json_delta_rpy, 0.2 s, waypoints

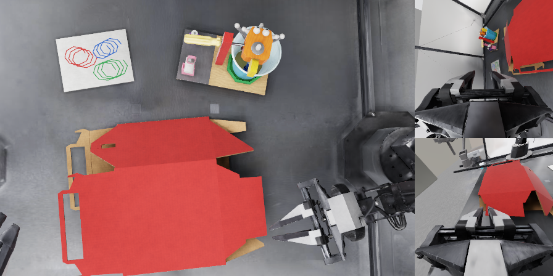R -136 -190 115, -31 88 -35, 94 25 -22, 11. L -84 223 318, 72 -57 -39, -48 0 -88, 42. Camera 1 -9 867, 6 -7 -100, -2 -100 7

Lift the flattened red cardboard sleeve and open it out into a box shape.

{"right": {"position": {"x": 7.5, "y": -10.3, "z": -13.8}, "rotation": {"roll": 0.6, "pitch": -2.4, "yaw": -1.9}}, "left": {"position": {"x": -26.1, "y": -0.6, "z": -25.6}, "rotation": {"roll": -6.0, "pitch": -6.8, "yaw": -7.6}, "grip": 0.83}}
